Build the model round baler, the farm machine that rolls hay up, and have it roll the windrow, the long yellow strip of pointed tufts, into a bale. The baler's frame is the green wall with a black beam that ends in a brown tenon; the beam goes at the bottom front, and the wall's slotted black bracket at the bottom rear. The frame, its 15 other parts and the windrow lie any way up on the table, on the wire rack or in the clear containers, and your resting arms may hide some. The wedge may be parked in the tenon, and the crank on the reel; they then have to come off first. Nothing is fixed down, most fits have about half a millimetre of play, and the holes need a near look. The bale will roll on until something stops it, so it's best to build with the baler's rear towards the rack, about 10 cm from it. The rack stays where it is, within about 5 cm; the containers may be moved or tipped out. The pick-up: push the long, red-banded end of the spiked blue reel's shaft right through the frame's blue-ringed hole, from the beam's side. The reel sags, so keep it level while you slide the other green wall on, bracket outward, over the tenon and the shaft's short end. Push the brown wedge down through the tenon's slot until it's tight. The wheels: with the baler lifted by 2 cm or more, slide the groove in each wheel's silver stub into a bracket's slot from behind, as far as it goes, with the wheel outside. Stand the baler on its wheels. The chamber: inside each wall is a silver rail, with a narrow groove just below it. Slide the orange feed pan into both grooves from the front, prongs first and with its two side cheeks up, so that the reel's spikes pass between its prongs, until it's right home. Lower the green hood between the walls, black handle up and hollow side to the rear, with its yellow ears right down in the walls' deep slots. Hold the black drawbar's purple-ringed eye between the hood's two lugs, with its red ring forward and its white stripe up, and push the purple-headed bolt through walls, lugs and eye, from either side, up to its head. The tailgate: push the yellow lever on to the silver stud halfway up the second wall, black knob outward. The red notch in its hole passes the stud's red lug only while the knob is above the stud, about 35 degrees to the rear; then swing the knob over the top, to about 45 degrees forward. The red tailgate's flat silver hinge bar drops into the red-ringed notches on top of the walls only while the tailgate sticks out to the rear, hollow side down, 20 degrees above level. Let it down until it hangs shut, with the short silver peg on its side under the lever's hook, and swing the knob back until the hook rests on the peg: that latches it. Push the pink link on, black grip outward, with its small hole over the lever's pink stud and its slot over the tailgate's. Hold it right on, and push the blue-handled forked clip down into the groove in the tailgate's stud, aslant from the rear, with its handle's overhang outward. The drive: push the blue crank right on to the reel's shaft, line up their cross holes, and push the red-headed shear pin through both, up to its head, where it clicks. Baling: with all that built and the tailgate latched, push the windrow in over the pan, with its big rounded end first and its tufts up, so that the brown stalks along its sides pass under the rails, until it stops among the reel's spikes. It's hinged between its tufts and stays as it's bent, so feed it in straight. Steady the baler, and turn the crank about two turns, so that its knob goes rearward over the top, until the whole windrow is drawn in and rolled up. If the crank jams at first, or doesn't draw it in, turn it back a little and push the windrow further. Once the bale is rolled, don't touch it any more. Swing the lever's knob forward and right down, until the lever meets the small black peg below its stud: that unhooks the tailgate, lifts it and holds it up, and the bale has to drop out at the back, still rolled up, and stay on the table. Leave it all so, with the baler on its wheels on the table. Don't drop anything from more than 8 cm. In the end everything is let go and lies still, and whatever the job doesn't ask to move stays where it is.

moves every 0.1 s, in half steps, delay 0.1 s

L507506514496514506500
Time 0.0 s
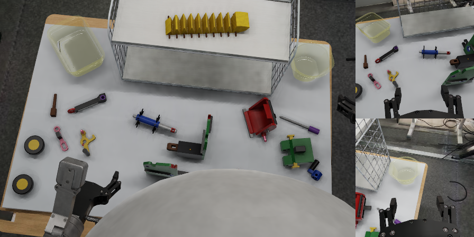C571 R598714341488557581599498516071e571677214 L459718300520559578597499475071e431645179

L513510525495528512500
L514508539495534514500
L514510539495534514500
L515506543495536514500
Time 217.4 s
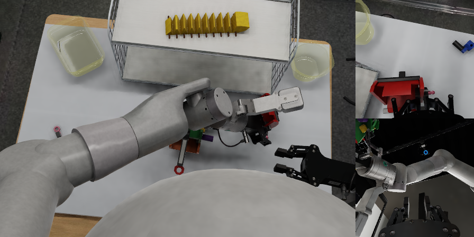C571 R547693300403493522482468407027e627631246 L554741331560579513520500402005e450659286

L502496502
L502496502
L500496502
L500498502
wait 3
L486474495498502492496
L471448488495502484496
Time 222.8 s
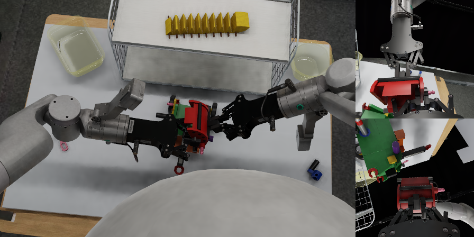C571 R519705321418556490494473404012e613623274 L512705312598514489493473404005e406655266

R498502500500500500489
R500500500500500500489
R500500500500500500489
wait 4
L500500500500500500514
L500500500500500500510
L500500500500500500508
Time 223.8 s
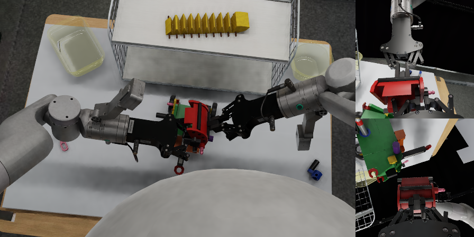C571 R519705321418556490494473404011e612623274 L512705312598514489493473404010e406655266

hold
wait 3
L490500501
L480498501
L470496504
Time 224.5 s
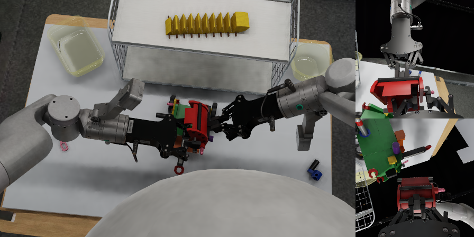C571 R519706321418556490494473404011e612623274 L511704312598514489493473404014e406654266

L466496506
L460494508
L454496507
L459514512496494504500
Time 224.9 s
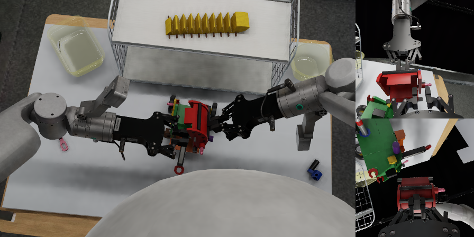C571 R519705321418556490494473404011e612623274 L504703313598513489493473404014e404653265

L467530518494490508500
L463544522493488510495
L453550527491486513495
L461542522493488510500
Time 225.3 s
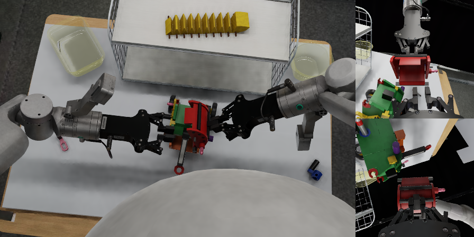C571 R519705321418556490494473404011e613622274 L497709317598518495500469405011e402652264

R496500504498510494490 L459540522493488510500
R495500510493520490490 L453546525491486513500
R492494508493520490490 L453546525491486513500
R495492512493520490490 L457550527491484513491
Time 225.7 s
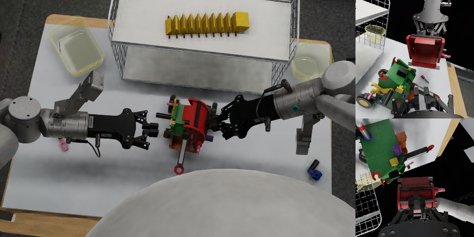C571 R518706322420560495484471406011e613622274 L489717322597525502511465407009e402652263

R491490515491522488490 L460556530489480515491
R493490512493518490490 L469546522491484513500
R491488513493520490490 L495542518491484515500
R491490517491528486490 L515546519487480517500
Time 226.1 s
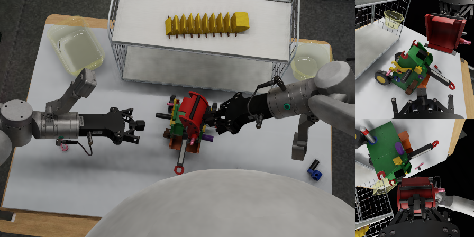C571 R517706325425566503467467411011e614620273 L482726328593535512526461412000e402652263

R487486517489530487490 L516526505492490508500
R485486517489530487490 L506508496
R485486519489528485490 L500502498
R481486515489528487490
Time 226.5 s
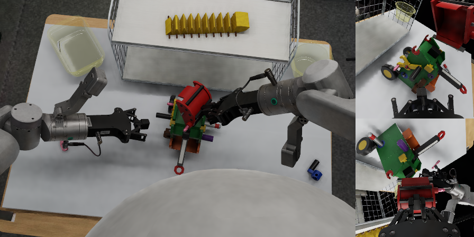C571 R516705329436575514444466425011e614620274 L484731329590540517534459416000e403653263

R481486517491528486490
R483488515489528485490
R481488515489528485490
R479488515489526487490e469514524
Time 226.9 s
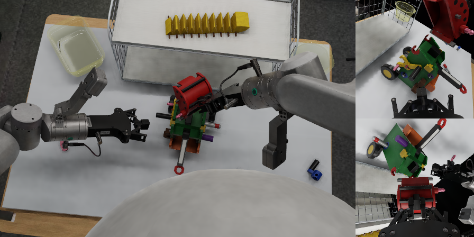C571 R514703333449584520425468443011e610620277 L484731329590540517534459416000e403653263

R481490515489526487490e465512526
R483494515489530485490
R485494515491530484490
R483492517491528486490
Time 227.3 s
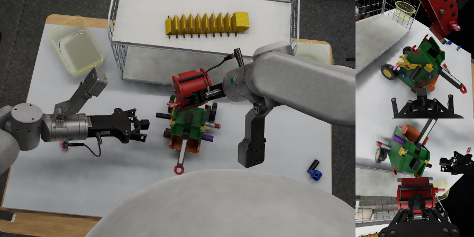C571 R512702336464591522411474463011e603622283 L484731329590540517534459416000e403653263

R487496517489528485490
R487498517489530485490
R485500515491530484490
R487504513491528484490
